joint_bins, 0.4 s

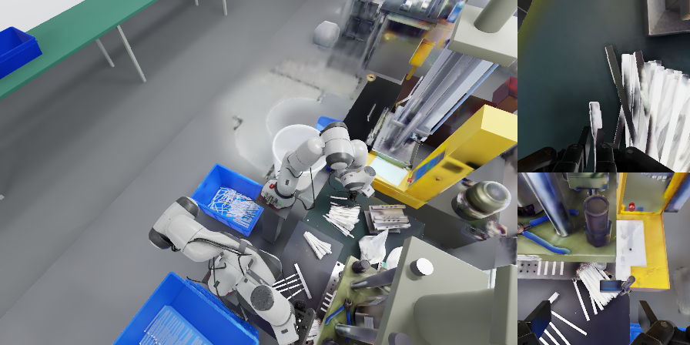R joints -3 -64 -7 -162 -3 126 -9, 348 -333 461, 48 0 -88, 2 -100 1, 88. L joints 16 18 12 -148 -15 165 16, 372 508 72, 0 -1 -100, 44 -90 1, 10. Camera 191 -369 1555, -26 43 -87, 86 51 0

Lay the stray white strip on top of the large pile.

128 128 128 128 128 128 128 255 109 130 126 132 133 127 112 1
